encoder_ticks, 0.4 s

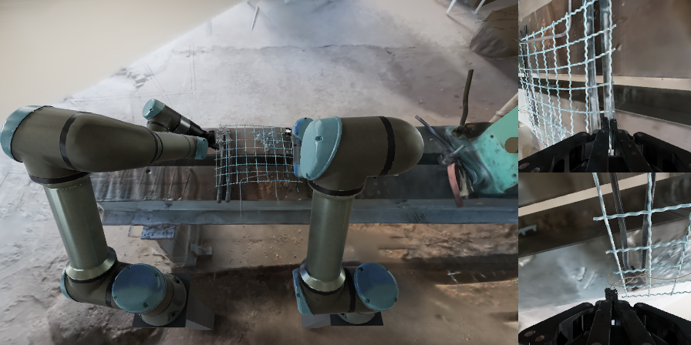R joints 92 -63 121 -186 -95 14, 637 -176 63, 60 -6 -80, 21 97 8, 2. L joints 79 -62 113 -157 -124 -15, 585 176 52, 11 -58 -81, 4 81 -58, 4. Camera -130 -2 968, 54 -1 -84, -1 -100 0
3089,1336,3422,-64,967,2210,2,2948,1343,3336,258,636,1880,4

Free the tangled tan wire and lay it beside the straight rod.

3046,1313,3435,-63,992,2188,0,2948,1343,3336,258,636,1880,0
